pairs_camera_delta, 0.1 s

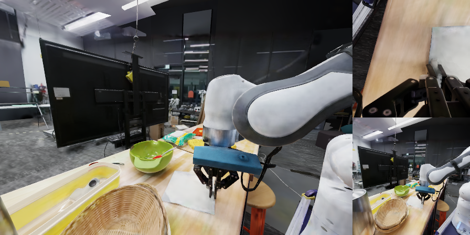R 115 236 364, -2 98 18, -96 -7 27, 8. Camera 311, 2 -98 -18

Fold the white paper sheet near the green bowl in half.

position x=+2 y=-15 z=-3 rotation rx=-1.2 ry=+0.7 rz=-3.7 grip=-8
